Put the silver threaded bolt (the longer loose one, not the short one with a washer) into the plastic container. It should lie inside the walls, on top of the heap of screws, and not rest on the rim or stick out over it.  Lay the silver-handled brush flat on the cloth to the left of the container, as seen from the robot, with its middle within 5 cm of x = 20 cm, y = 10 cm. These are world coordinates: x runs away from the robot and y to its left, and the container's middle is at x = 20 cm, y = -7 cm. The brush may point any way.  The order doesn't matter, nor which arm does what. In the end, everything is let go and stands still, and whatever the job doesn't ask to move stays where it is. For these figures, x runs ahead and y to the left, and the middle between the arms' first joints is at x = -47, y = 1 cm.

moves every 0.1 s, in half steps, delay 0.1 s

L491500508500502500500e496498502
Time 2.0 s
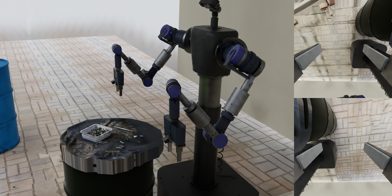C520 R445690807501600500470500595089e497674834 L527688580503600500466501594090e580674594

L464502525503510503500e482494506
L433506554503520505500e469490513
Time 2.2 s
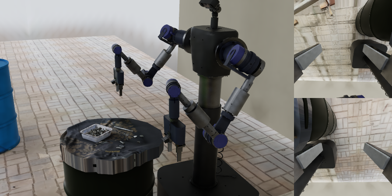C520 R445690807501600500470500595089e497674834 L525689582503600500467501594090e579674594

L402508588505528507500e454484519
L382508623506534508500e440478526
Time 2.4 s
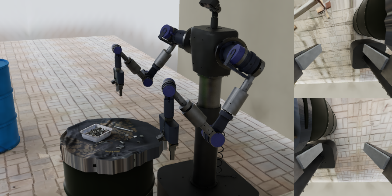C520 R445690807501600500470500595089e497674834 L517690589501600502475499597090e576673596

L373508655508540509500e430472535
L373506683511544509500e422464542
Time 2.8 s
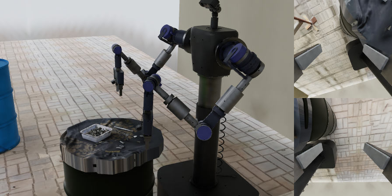C520 R445690807501600500470500595089e497674834 L492692624497600509505491600090e561667604

L417512724506542505500e416440558
L437514720506538505500e419434561
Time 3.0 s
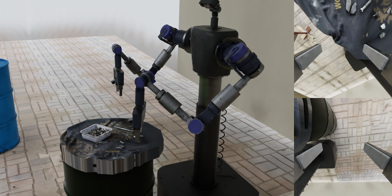C520 R445690807501600500470500595089e497674834 L482694648496599512521489597090e553661610

L451518705502534504500e424428564
L463524681499528504500e430424567
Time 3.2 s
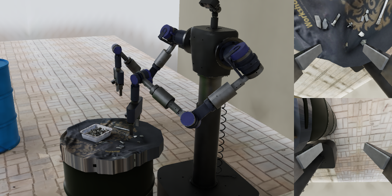C520 R445690807501600500470500595089e497674834 L476696671497599515534487593090e545655616

L469528655498520506500e440424564
L467528626495514506500e447422565
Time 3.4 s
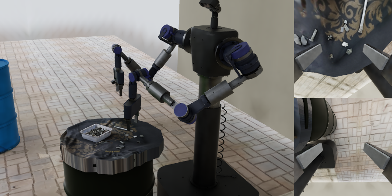C520 R445690807501600500470500595089e497674834 L473700690497599515543488589090e538647623

L463526599494508508500e455424564
L456520575492504509500e465430559
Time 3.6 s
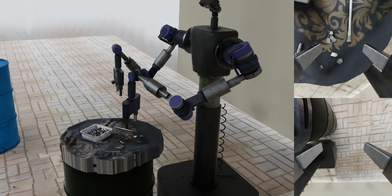C520 R445690807501600500470500595089e497674834 L472703700496599513547490588090e534642628

L451514553494502511500e473436552
L448506535496498512500e479444542
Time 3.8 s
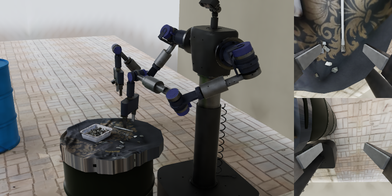C520 R445690807501600500470500595089e497674834 L467706710493599511549494587090e530633636

L451500522496496512500e485456534
L460496511497498510500e490466525
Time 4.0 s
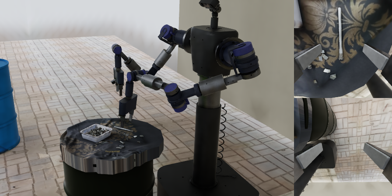C520 R445690807501600500470500595089e497674834 L462707714489599509548497588090e528628640

L475494505e494480513
L486496499e498490506
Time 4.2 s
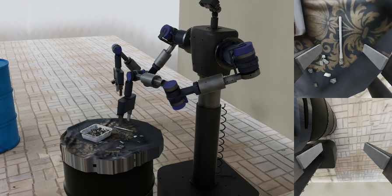C520 R445690807501600500470500595089e497674834 L460707716486599508548500588090e527625642

L490496497
L493496496
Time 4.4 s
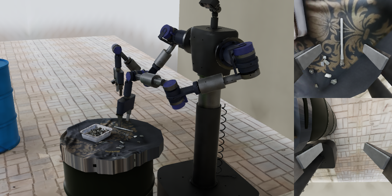C520 R445690807501600500470500595089e497674834 L459707715486599508548500588090e527625643

L494496495
L494496495
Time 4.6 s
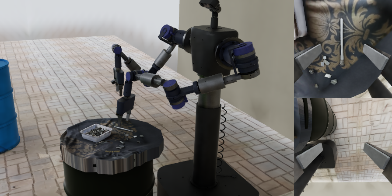C520 R445690807501600500470500595089e497674834 L459707715486599508548500588090e527625643

L493496496
L497496497
hold
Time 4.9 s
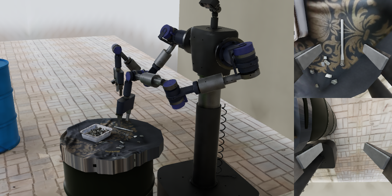C520 R445690807501600500470500595089e497674834 L458707715485599508548500588090e527624643

hold
hold
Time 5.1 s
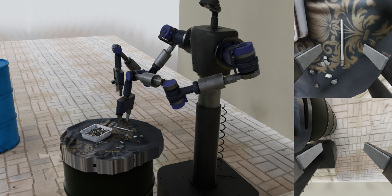C520 R445690807501600500470500595089e497674834 L458707715485599508548500588090e527624643

hold
L500508500500500500460
L501514498500500500460
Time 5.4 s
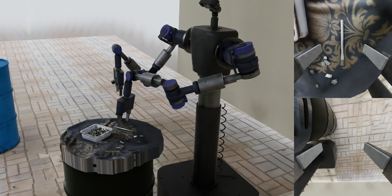C520 R445690807501600500470500595089e497674834 L458707715485599508548500588082e527624643

L503514500500500500460
L503514500500500500473
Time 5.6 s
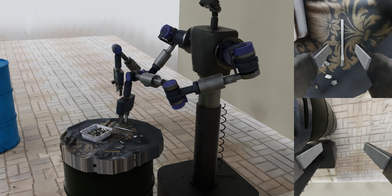C520 R445690807501600500470500595089e497674834 L458708715485599508548500588048e527625643

L501514498500500500486
L501512498500500500495e495492496
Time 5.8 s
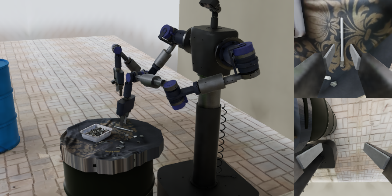C520 R445690807501600500470500595089e497674834 L458709715485599508548500588032e527625643

L501510498e494488495
L500508497
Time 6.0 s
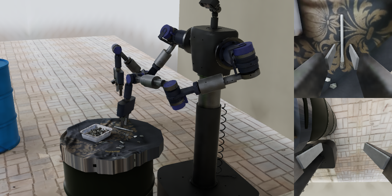C520 R445690807501600500470500595089e497674834 L459711715485599508548500588029e527625643

L501506498
L501506498
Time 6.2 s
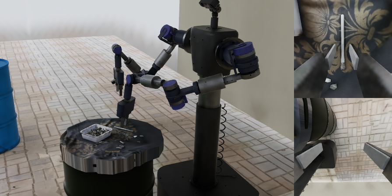C520 R445690807501600500470500595089e497674834 L459712715485599508548500588029e527625643

L500506500
L502506501
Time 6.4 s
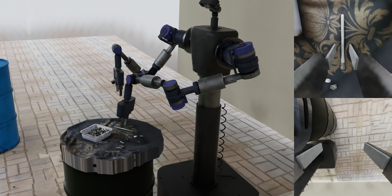C520 R445690807501600500470500595089e497674834 L459712715485599508548500588029e527625642

L502506501e496490499
L500506500e494488498
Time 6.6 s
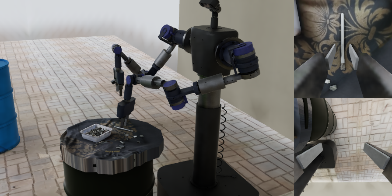C520 R445690807501600500470500595089e497674834 L459713715485599508548500588029e527625642

L498504499
hold
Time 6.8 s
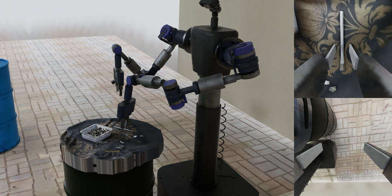C520 R445690807501600500470500595089e497674834 L459714715485599508548500588029e526624642

L500502500
L500504500
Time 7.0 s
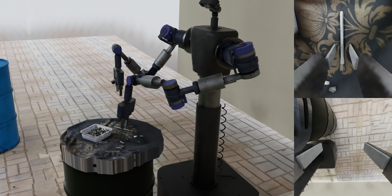C520 R445690807501600500470500595089e497674834 L459714715485599508548500588029e526624643

L500506500
L500506500
Le496490499
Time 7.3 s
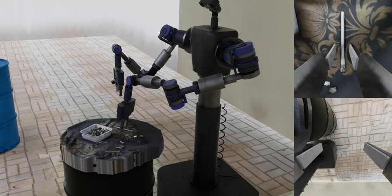C520 R445690807501600500470500595089e497674834 L458714715485599508548500588029e526624643

L501504498e494488498
L498504499
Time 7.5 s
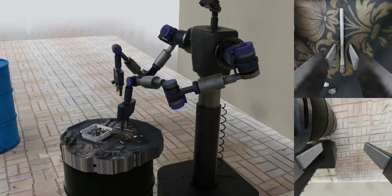C520 R445690807501600500470500595089e497674834 L459715715485599508548500588029e526623643

L498504499
hold
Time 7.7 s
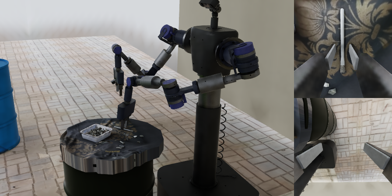C520 R445690807501600500470500595089e497674834 L459715715485599508548500588029e526623642

hold
hold
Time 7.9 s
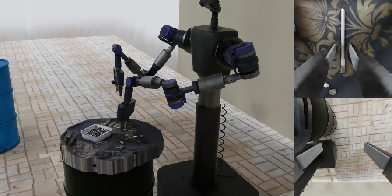C520 R445690807501600500470500595089e497674834 L459716714485599508548500588029e526623642

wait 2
L500502500
L500504500
L500506500
L500506500
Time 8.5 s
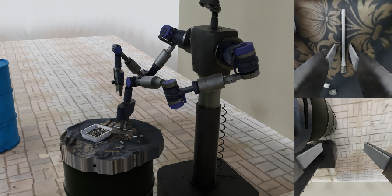C520 R445690807501600500470500595089e497674834 L458716714485599508548500588029e526623643

L502504501
L500504500
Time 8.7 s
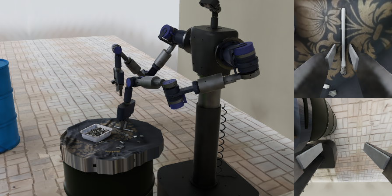C520 R445690807501600500470500595089e497674834 L458716714485599508548500588029e526623643

L500502500500500500471
L500500500500500500471e496490499
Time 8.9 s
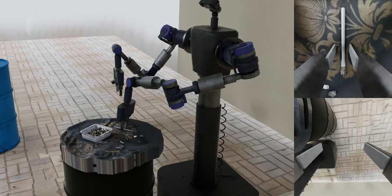C520 R445690807501600500470500595089e497674834 L458717714485599508548500588020e526623643

L500500500500500500489e496490499
L500500500500500500493
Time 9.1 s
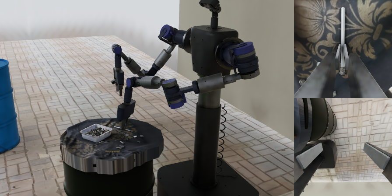C520 R445690807501600500470500595089e497674834 L459717715485599508548500588008e526622643

L500500500500500500493
L502502501500500500493
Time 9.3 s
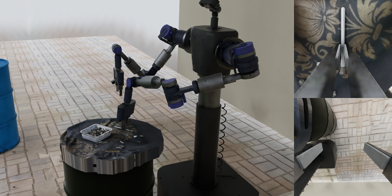C520 R445690807501600500470500595089e497674834 L459717715485599508548500588008e526622643

L500490500
L498476499
L500470500
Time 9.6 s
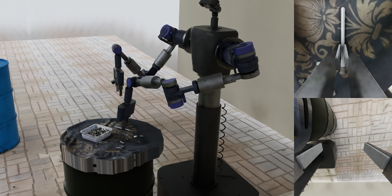C520 R445690807501600500470500595089e497674834 L459716715485599508548500588008e525622643

L500470500
L500470500
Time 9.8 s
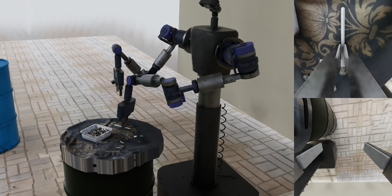C520 R445690807501600500470500595089e497674834 L459713715485599508548500588008e525620641

L498482499
L498482499
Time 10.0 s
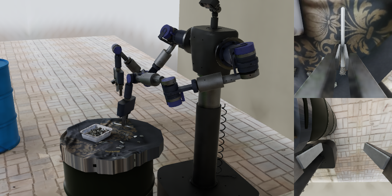C520 R445690807501600500470500595089e497674834 L459710715485599508548500588008e524619641

L500476500
L499472502
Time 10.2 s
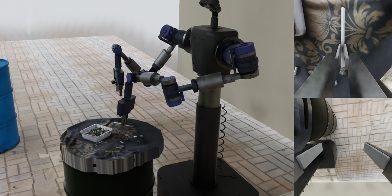C520 R445690807501600500470500595089e497674834 L459708714485599508548500588008e524618640

L500472500e489472494
L500470500e491470492
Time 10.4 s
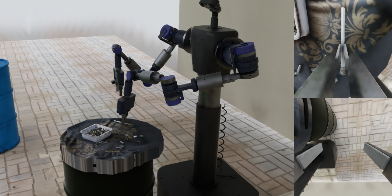C520 R445690807501600500470500595089e497674834 L459706715485599508548500588008e523617640

L497482497
L498494499
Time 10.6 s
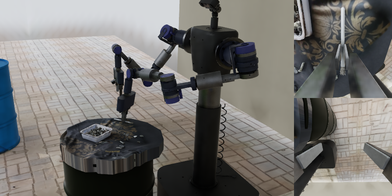C520 R445690807501600500470500595089e497674834 L459703715485599508548500588008e522614639

hold
hold
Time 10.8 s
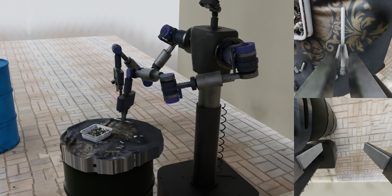C520 R445690807501600500470500595089e497674834 L459702715485599508548500588008e522613638

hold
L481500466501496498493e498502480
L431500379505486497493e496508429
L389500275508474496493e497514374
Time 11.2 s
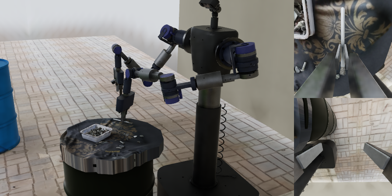C520 R445690807501600500470500595089e497674834 L455702709486599509546498589008e522614634

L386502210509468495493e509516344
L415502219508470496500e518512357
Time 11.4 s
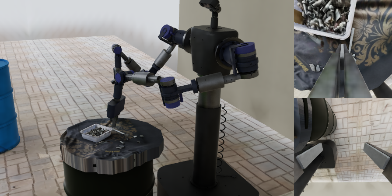C520 R445690807501600500470500595089e497674834 L443702683486598511537495593000e522615621

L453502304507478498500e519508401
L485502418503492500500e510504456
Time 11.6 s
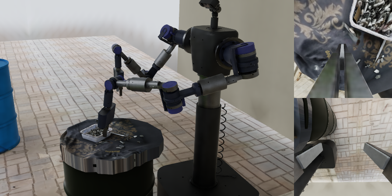C520 R445690807501600500470500595089e497674834 L435702655486598511527493596000e523616608

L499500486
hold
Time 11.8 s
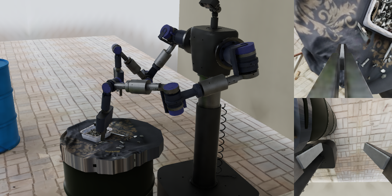C520 R445690807501600500470500595089e497674834 L434702649486598512526492596000e524616604

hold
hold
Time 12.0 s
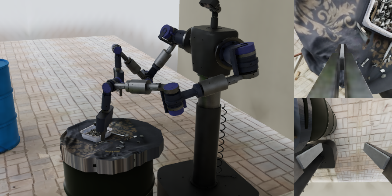C520 R445690807501600500470500595089e497674834 L434702650486598512526492596000e524617604

L510506519499504502500e502506504
L538522564494512501500e505524512
L570534617492520504500e510542526
